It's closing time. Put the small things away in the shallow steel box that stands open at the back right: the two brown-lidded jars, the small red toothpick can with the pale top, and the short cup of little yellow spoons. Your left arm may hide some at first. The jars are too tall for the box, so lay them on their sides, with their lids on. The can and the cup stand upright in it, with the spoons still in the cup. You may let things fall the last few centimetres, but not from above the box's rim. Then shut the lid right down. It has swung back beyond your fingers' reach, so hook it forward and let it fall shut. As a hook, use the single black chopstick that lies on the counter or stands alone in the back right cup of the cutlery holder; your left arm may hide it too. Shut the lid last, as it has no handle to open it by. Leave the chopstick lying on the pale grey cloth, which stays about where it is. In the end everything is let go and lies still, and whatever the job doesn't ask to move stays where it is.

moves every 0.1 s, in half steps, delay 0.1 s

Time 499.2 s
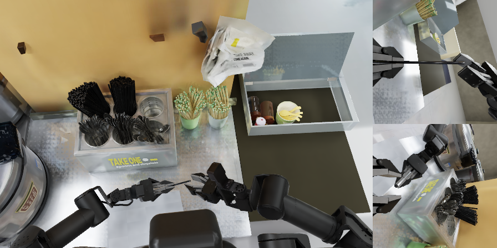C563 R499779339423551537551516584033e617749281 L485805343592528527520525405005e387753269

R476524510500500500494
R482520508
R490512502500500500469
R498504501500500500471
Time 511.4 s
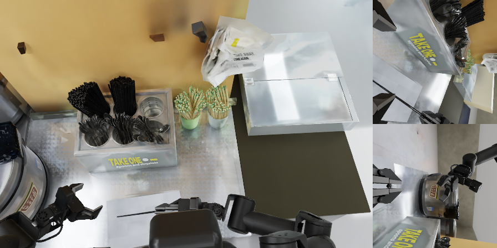C563 R470804317401512502502500600008e599765286 L418788330557557559571500430105e372688253

R516572506499502487492
R529572503499500481492
R537572500498500479492
R536572498500500478492
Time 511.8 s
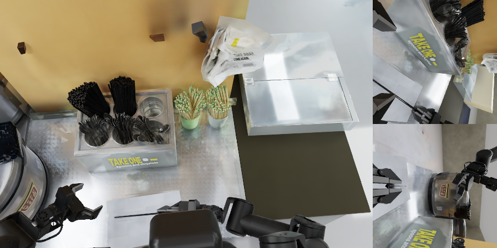C563 R473816318402521502502500600009e596767284 L418788330557557559571500430105e372688253

R532568498499500481492
R527564497499500483492e498506486
R525564498500500485492e493510483
R520560500497502488492
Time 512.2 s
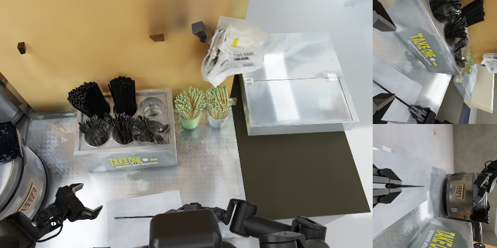C563 R479830317406533502502500600008e596768283 L418788330557557559571500430105e372688253

R519550503498502490492
R514540503501500491492
R509524501500500496523
R504510498499500498523
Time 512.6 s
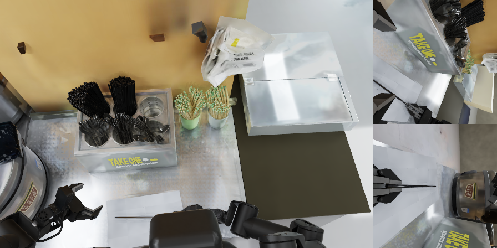C563 R481837317407537502502499600010e595769283 L418788330557557559571500430105e372688253

R501500497500500500519
R499500498500500500505
hold
hold
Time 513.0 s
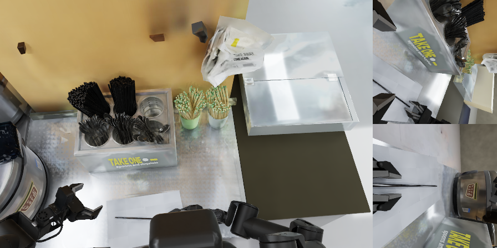C563 R481837317407537502502499600029e595769282 L418788330557557559571500430105e372688253

hold
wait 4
R506490500498500496508
R513478499498500494508
R525454502501500491525
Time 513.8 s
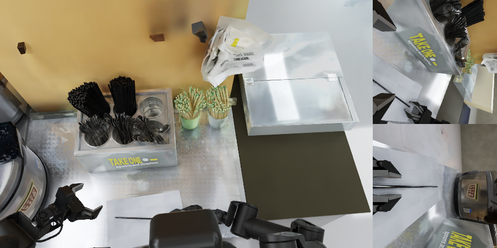C563 R483835316409541502502501600038e599766283 L418788330557557559571500430105e372688253

R535438507501500487521
R543416510502500484540
R547404508503500481529
R543408508502500484536
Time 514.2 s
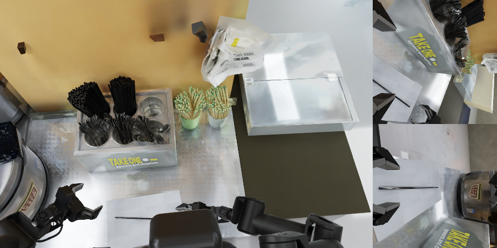C563 R491822316414551501502501600077e608758283 L418788330557557559571500430105e372688253

R536420509503500486522e542452497
R527446508502500490520e526470494
R517460504502500495511
R510482502501500497506
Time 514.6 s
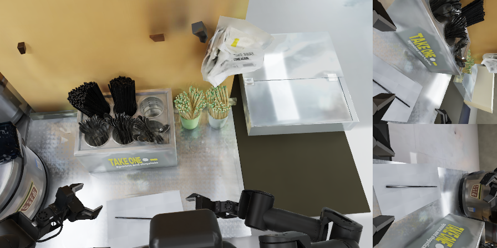C563 R496811316418558501502500600105e615750284 L418788330557557559571500430105e372688253

R502490506
R500496506
R500496506
R500496506
R500496506
R500496506
R502496504
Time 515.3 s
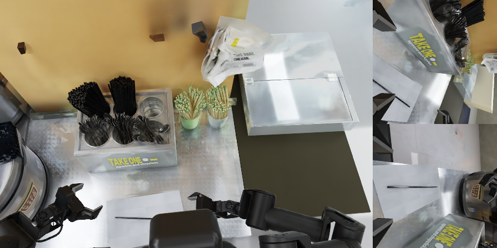C563 R496810317418558502502500600106e616749284 L418788330557557559571500430105e372688253

hold
hold
hold
hold
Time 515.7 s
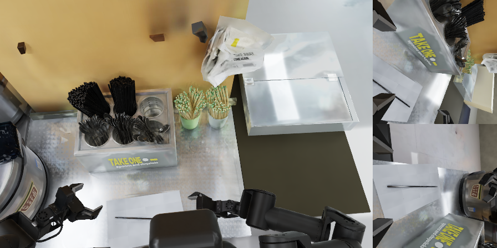C563 R497810317418558502502500600106e616749284 L418788330557557559571500430105e372688253

hold
hold
hold
hold
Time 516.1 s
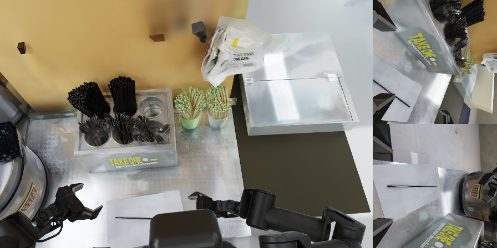C563 R497810317418557502502500600106e616749284 L418788330557557559571500430105e372688253

hold
hold
hold
hold
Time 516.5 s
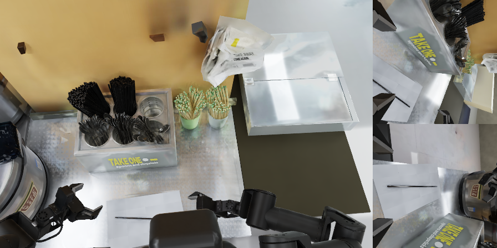C563 R497810317418557502502500600106e616749284 L418788330557557559571500430105e372688253

done
